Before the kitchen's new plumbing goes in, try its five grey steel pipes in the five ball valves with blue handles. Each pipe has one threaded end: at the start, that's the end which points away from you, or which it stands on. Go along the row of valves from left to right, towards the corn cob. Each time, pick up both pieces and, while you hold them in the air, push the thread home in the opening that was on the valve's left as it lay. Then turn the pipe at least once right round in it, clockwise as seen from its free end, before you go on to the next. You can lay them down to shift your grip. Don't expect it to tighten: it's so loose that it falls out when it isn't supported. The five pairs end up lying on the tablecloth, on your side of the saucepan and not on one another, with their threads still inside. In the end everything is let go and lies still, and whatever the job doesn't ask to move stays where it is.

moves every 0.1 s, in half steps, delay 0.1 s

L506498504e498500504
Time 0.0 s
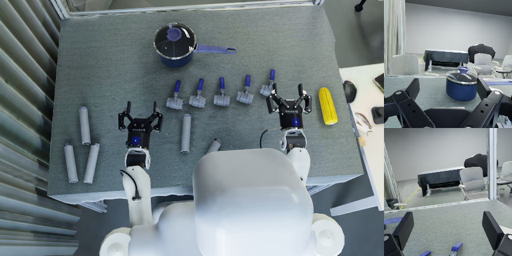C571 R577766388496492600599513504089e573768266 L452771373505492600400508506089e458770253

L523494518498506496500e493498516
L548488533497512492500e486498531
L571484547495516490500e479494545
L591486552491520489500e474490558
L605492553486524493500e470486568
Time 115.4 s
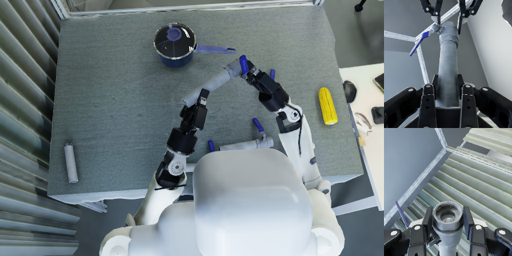C571 R530703369432439540466575557043e587759287 L505704349540453579535428440033e453769260

R509508489484498495490 L511504487530494528490
R511510487484498493490 L515504485528494528490
R513510485486496493490 L515506481526494528490
R513510483484496495490 L517506479528494528490e461490514
R513510481484496495490 L518506477528494530490e463488514
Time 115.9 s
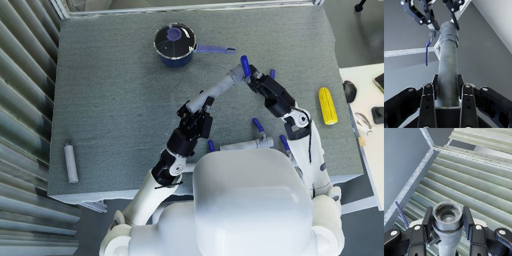C571 R532706366428449546469584544043e594758282 L508705344548444568553457427033e444767262

R515510481484494495490 L519504477526494530490
R515512479484494495490 L522506475526494530490
R518512477484494495490 L522506473526494530490
R516514475482492495490 L522508471524494532490
R516512475484492495490 L522506471524494532490
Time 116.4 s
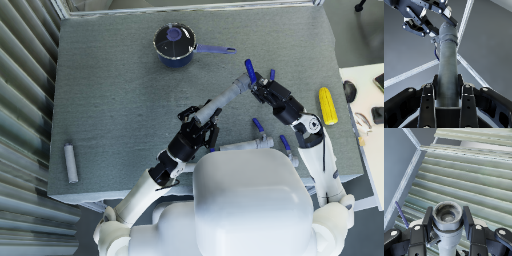C571 R536709361423459549471591529043e602756276 L514707337560444557565492424033e436764264

R518514475484492495490 L522508471524494532490
R518516473484492493490 L524508469524496532490
R518516473482492493490 L524508471522496531490
R518516473482492495490 L524508471522496533490
R516518473484492493490 L522510471522498533490
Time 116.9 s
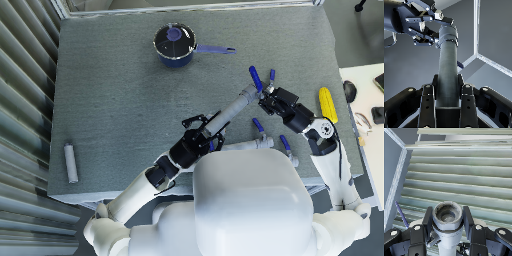C571 R540714355418471549474596513043e610752270 L520710329573452549565527429033e430762267

R516518475484490493490e539472478 L522512473524498534490
R516518475484490493490 L522512475524500532490
R516520477483492491490 L521512477522500531490
R515520479483492491490 L519514479522500533490
R515520479484492493490 L517514481522502533490
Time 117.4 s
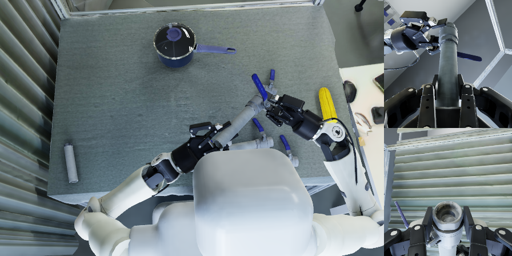C571 R544719349413484546481598497043e618746265 L526714322585467541552559438033e425757272

R513520481486494493490 L517516485524504534490
R513522485487496491490 L515516487524504532490
R513522487485496491490 L513518491524506532490
R511522489485496491490 L510518493524508532490
R510522493487496491490 L508520499524508532490
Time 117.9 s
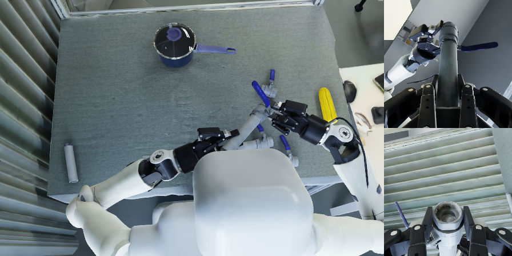C571 R547726346410498544489598483043e623741262 L530720319594487530527583451033e420750280

R510522495487498489490 L508522503526508530490
R510524499487500489490 L504524506526510530490
R508526501487500489490 L501524510526510528490
R506526504489502491490 L499524516526512528490
R505526508489502489490 L499526518526512528490
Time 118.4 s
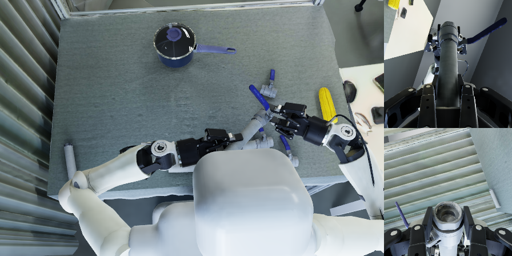C571 R549733345411512543499596472043e626737263 L531727319598507519499595470033e417742289

R503526510489502489490e509484515 L497526522528512526490
R503526512489504489490 L494528526529514524490
R501528516489506489490 L492528530529514522490
R501528518489506489490 L490528531531514522490
R499528518489506489490 L490528533531516522490
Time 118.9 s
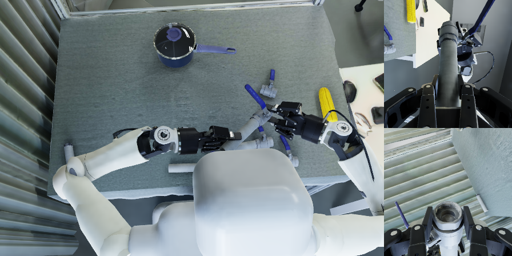C571 R550742349414526545508592462043e627735266 L529736324596526509475597497033e416733297

R499528520489506489490 L488528535531516520490
R498528524489508489490 L487530539531516518490
R496530524491510489490 L487530541531516518490
R496530526491510489490 L487532543533516516490
R494530526489508489490e496494532 L485532543533518516490
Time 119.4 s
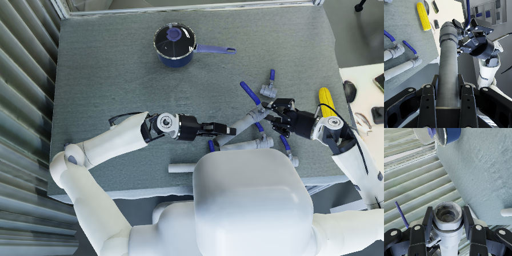C571 R549751354422540548515587452043e624736272 L525746333591541502460587528033e417725303

R494532528489510489490e496492536 L485534543533518514490
R494530528489510487490 L487534543533518512490
R492534530489510487490 L487536543533518512490
R492532532489510489490 L487536545533518512490
R492534530489512491490e490492537 L487538545533518510490
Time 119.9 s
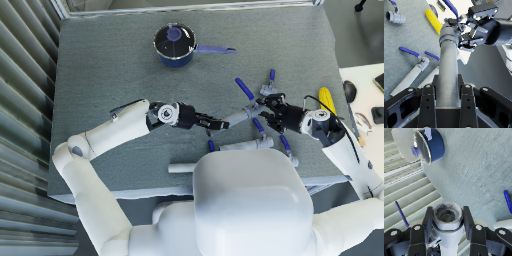C571 R548760361432554550520579442043e621738280 L521757344585553501457568559033e420721307

R492536530489512491490e493484540 L487538545535518510490
R492536530487510487490 L487540543535518510490
R490536531487512489490 L487540543536516508490
R490538531487512491490 L487542543536516506490
R490542529487512491490e481488543 L487546541534516506490
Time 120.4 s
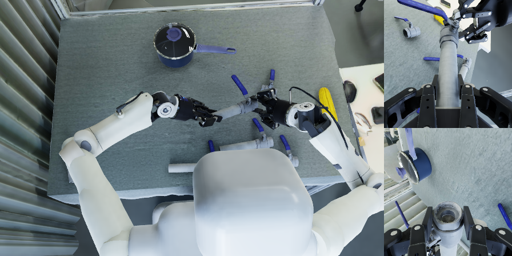C571 R546771369444566550520569431043e615738289 L516769356580560506463541584033e425722309

R492544528487512489490e485480545 L489548541534514506490
R494544526485510489490 L494548538536514504490
R490546525485510491490 L492550536536514504490
R490548523483510491490e469492542 L490554533536512504490
R491550521482508493490e473482544 L492554532536510504490
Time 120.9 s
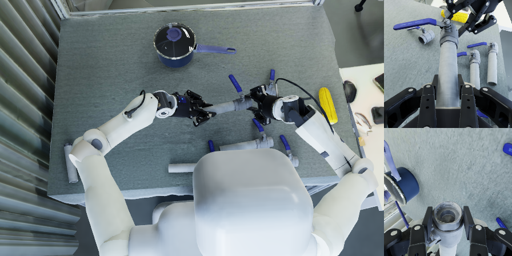C571 R544784375455577545518557420043e608738299 L513782367577561517473507596033e430726310

R492550524485508491490 L494554530536510504490
R493552518482508493490 L494556526536508504490
R493556516480506495490e462488538 L495560522536508504490
R493558512480506495490e463482540 L497562516536506504490
R495556512482504493490 L497560516538504502490
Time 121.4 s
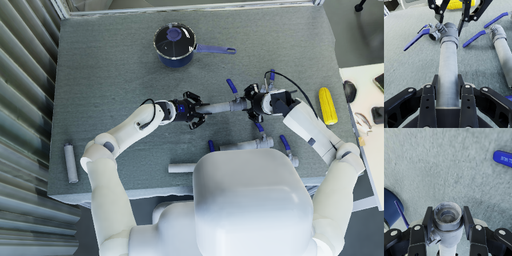C571 R543799379463586535517543411043e599736308 L511797374576556532482472594033e436733309

R495554508486502495490 L499558510534504504490
R498548504490502497490 L500550504528502504490
R498540502494502500490 L502540502524500504490
R498532500e485492513 L502534500514500501490
R500526498e491488511 L504528498506500500490
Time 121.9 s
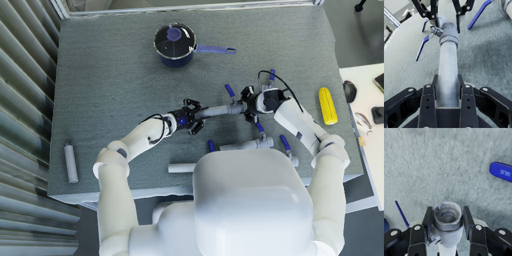C571 R542811380466589529516536408043e591736312 L510809376575550543485450585033e442740306

R502518500 L504520500506500500490
R498516500 L504516500
R498510500 L502510500
R498510500 L502510498
R498512500 L502510498
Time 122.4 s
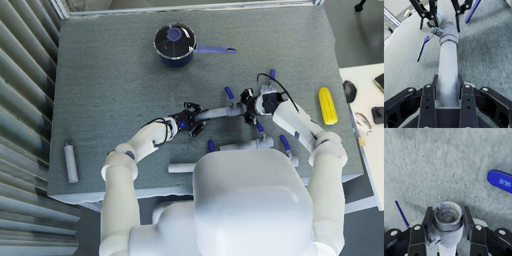C571 R542814380466589529517536408043e589735314 L510813376575549545485447584033e447742305

R498514500 L504512498
R500510500 L504510498
R500508498 L504508498
R500504498 L504504498
Re500492506 L504500498
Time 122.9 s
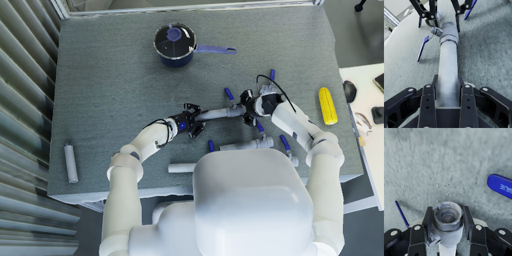C571 R542817381466589529517536408043e588736314 L510815377575549545484447583033e450743305

Re500492506 L504500496
L504500496
L504500498
L504500498
L504500498
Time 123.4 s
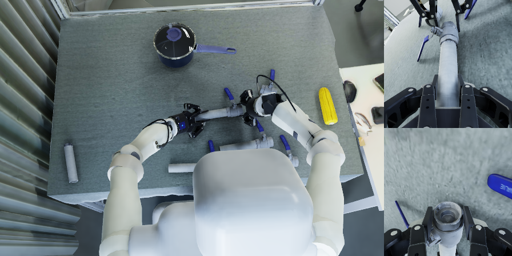C571 R542817380466589529517536408043e588735314 L510815377575549545484447583033e450744305

L504498498
L502498498
L502500498
hold
hold
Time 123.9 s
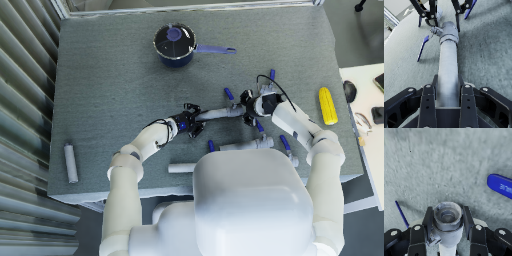C571 R542817380466589529516536408043e588735314 L510815376575549545484447584033e450744305

hold
hold
L504498500502500500509
L506500500
L506500500500500500514
L498502504500500500506
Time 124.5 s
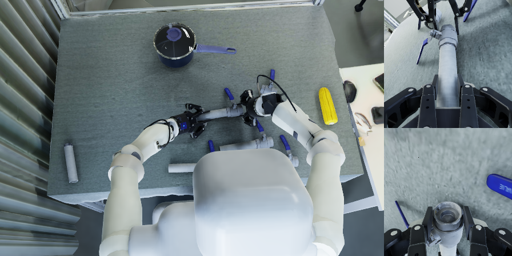C571 R542817380465589528516536408043e588735314 L513814376576548544485447583037e450744305

R500498500500500500514 L490504507500498502510
R502498500500500500510 L490506507500496504506
R506490498500500498509 L490480493500496504505
R512482497 L491456479
R512478497 L479450483498488502500
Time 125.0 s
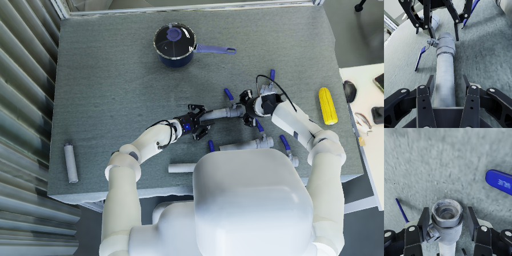C571 R542815379465590528517535408052e589734314 L515810373576548543485448584047e445742304

R512478497 L477458486494480502500
R512478497 L461470481490472499507
R512478497e524480502 L443480480488464497507
R512478497e524478504 L429494475486464497505
R516476501 L424496473488468497500
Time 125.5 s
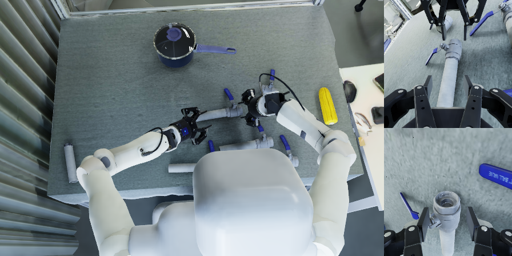C571 R543810378465590528517535408053e595732313 L507801367566550556464456582054e427740299

R514478499 L419500475490472499500
R512478497500502500500 L417504475490474499500
R512476501502506498500 L417504477492476499500
R514476503502510496500 L417506477492476499500
R516478503502510496500 L417506475492476499500
